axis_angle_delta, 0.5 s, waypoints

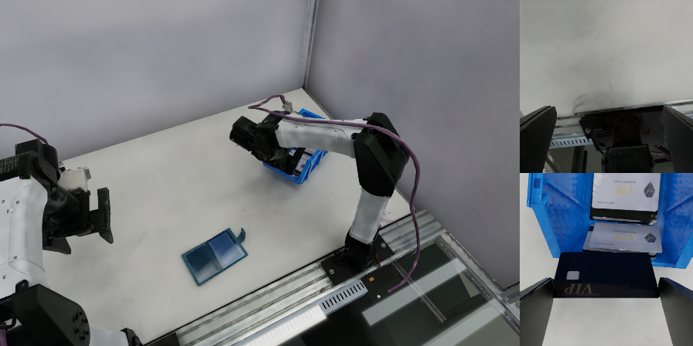R 334 -223 132, 46 -58 -67, -83 -55 -9, 85. L 247 303 200, 16 -4 -99, -17 -99 1, 87. Camera -178 82 815, 56 -26 -79, -43 -90 0

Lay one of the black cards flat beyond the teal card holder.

right position: -1.2 1.0 2.9; rotation: 0.56 -0.79 0.26 2.6; gripper: 8.2
left position: 0.0 0.0 0.0; rotation: -0.69 -0.40 -0.61 0.1; gripper: 8.8
